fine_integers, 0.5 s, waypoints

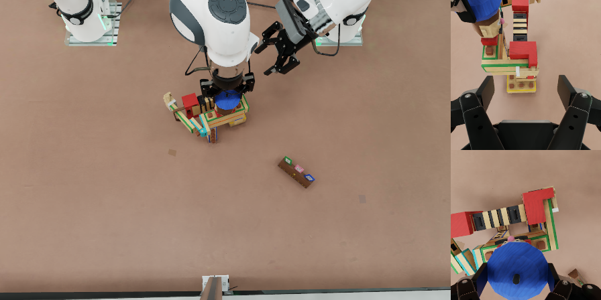R 466 39 277, -4 2 -100, -13 99 2, 74. L 352 144 282, 20 -68 -70, -95 -31 3, 76. Camera 885 16 1050, -32 2 -95, 1 100 2
46606,3928,27674,2065,-30984,-271,7367,35241,14410,28244,20549,-14716,8374,7599

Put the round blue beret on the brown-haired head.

46793,3293,27171,2213,-31268,237,3306,35804,13622,28012,20641,-14924,8776,7561
